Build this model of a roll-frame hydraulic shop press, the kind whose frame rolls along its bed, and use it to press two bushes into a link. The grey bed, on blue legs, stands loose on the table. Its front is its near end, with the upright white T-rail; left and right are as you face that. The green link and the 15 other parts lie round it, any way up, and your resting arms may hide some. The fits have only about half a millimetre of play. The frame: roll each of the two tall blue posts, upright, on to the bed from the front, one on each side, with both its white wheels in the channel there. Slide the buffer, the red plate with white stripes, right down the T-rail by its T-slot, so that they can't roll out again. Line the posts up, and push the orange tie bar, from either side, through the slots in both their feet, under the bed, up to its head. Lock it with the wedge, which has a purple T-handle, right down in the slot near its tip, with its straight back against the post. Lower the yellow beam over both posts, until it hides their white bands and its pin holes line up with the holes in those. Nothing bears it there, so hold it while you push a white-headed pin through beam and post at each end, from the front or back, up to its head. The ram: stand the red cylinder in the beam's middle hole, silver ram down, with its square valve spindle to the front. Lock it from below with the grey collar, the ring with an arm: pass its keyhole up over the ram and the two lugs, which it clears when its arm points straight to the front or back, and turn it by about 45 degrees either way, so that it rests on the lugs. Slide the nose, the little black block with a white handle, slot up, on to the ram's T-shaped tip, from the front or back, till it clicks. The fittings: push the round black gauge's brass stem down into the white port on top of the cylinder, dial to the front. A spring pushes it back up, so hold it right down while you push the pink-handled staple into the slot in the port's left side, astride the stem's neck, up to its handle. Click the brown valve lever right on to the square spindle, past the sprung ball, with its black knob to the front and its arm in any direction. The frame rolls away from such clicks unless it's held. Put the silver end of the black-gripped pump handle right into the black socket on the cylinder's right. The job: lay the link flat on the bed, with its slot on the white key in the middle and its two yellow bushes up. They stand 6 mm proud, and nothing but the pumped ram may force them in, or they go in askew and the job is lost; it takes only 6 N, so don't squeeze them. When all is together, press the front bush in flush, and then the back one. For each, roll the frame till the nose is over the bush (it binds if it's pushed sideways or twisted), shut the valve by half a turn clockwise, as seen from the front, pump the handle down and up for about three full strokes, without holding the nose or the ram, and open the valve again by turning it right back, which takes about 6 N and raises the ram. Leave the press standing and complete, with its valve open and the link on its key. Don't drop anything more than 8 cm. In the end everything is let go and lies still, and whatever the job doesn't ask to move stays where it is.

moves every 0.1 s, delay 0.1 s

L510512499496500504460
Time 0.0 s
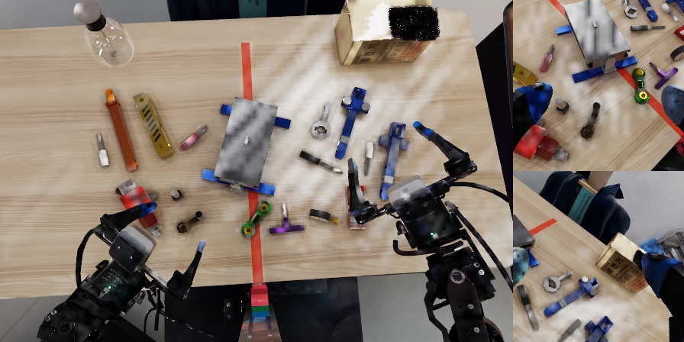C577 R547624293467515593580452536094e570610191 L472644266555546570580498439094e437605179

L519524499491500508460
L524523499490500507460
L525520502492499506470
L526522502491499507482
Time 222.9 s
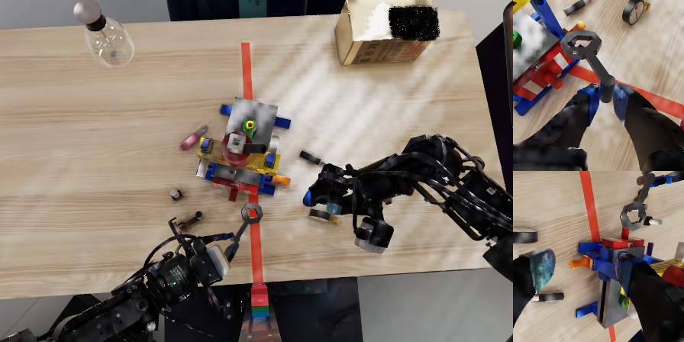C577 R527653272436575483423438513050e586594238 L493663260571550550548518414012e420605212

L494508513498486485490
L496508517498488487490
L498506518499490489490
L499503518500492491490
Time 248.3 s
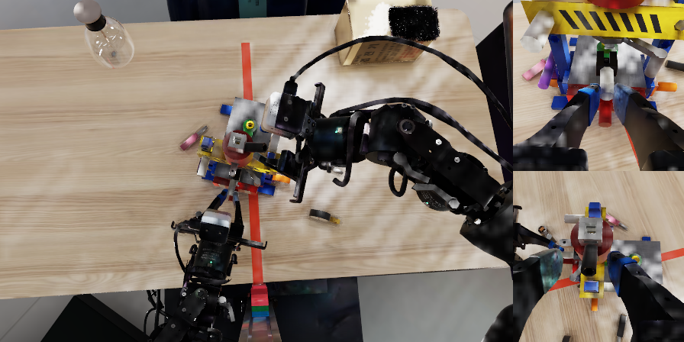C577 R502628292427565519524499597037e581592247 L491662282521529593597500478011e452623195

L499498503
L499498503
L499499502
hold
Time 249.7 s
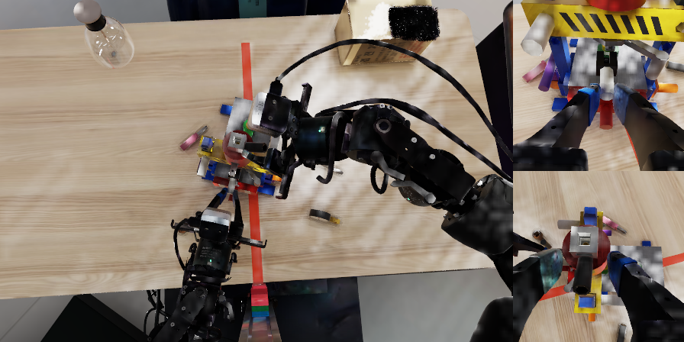C577 R497632294427565520525499597037e577595250 L491662282522529593597500477011e452623196

R494505500
R493506500
R492507499
R493506499
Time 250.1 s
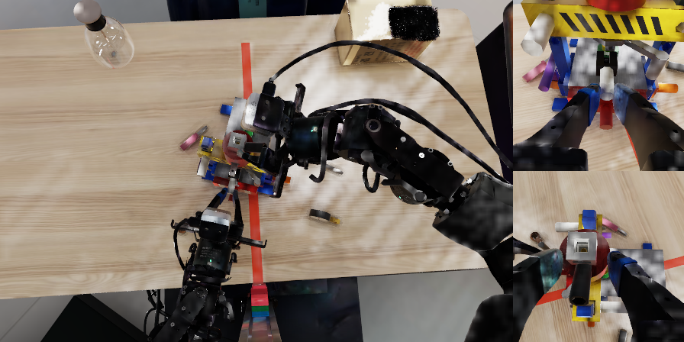C577 R495634295427565520525499597037e576596251 L491662282522529593597500477012e452623196

R495504499
R497502499
R498501498500500500464
R498501498500500500464
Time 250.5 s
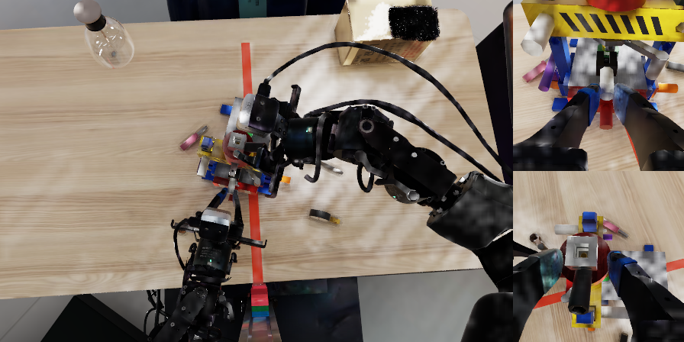C577 R494634295427565520525499597031e575596251 L491662282522529593597500477012e452623196

R499502498500500500478
R499502499499500500477
R499501499499500500477
R499501498
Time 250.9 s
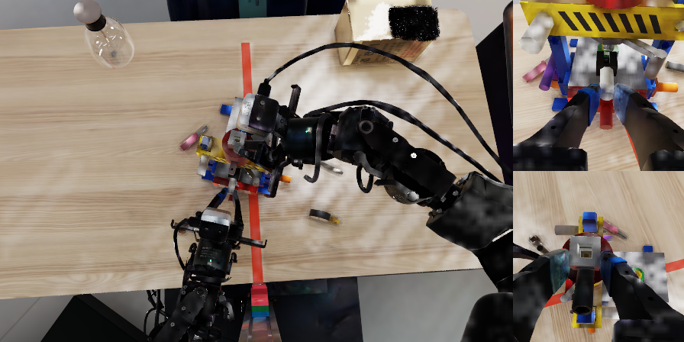C577 R494634296426565520526499597024e575597251 L491662282522529593597500477012e451623196

R500501498
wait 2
L500499499499501501490
L500499498498503502490
L501499501
L502500504500500500490
L502500505
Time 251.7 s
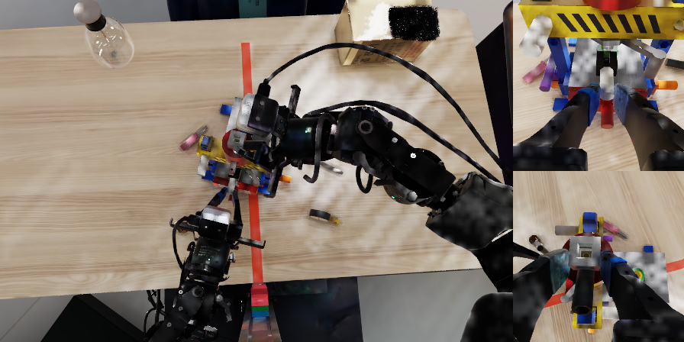C577 R494634295426565520526499597024e575597251 L491662283523530592597501475012e451622196

L503501504
L503500505
L503500506
L503500505
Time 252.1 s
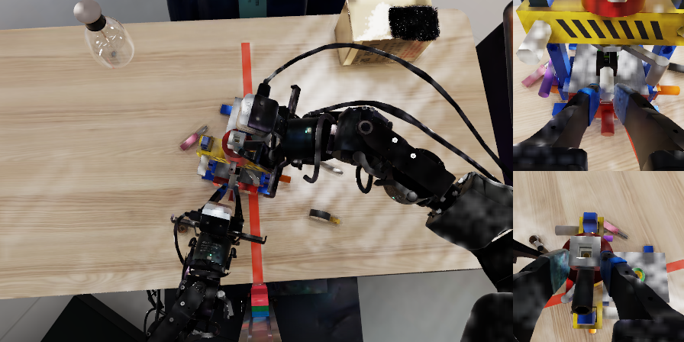C577 R494634295426565520526499597024e575597251 L491662285523530593597501476012e451623197

L503500505
L503500507
L503499507
R499500498 L503499508
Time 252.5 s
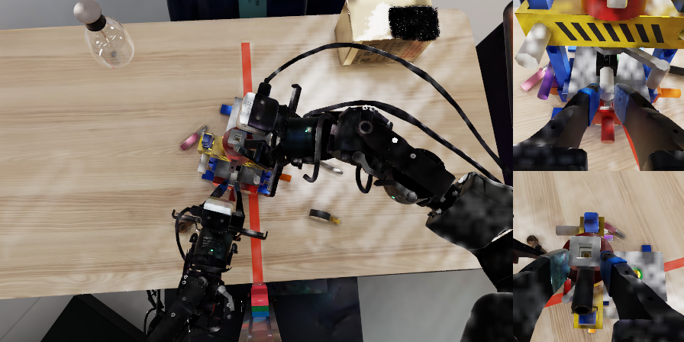C577 R494635296427565522527499596024e575597251 L492662286523530593597502476012e452624199

R499500497 L500500500
R498501497 L500500500
R498501496
R499501497
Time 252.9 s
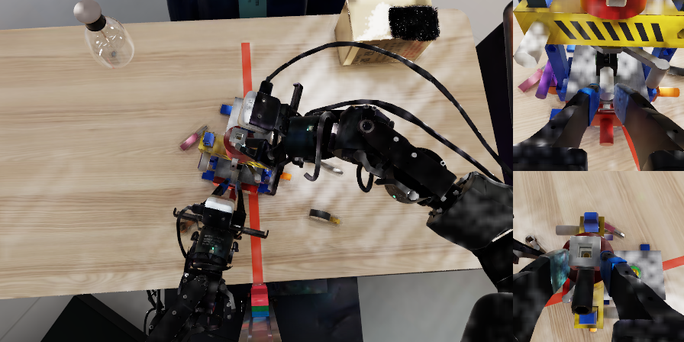C577 R495635297427565522528499596024e575597251 L492662287523530593597501475012e452624199

R499501497
R499501497 L498500494500500501490
R499501498 L495500489
R499501498 L496500490
L496500490
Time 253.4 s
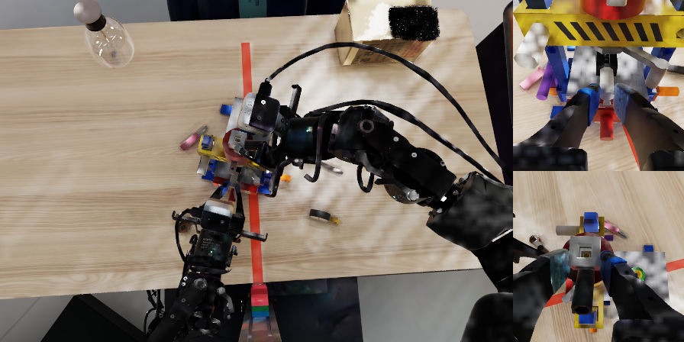C577 R494634295426564519526500597024e575597251 L492662285524530592597501475012e451623198

R501501503 L496501491
R501501503 L496502490
R501501503 L497502493
R501501502 L500501499500500500490
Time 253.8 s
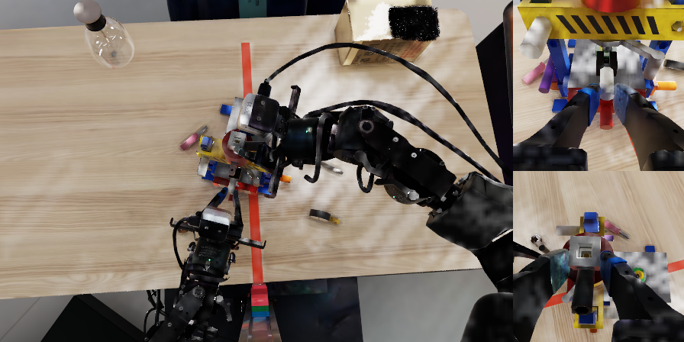C577 R494634295426564519525500597024e575597251 L491662282524530592597501475012e451622196

R501501502 L502501504
R501501503 L503501506
R501501503 L503500504
R501501503 L503500501
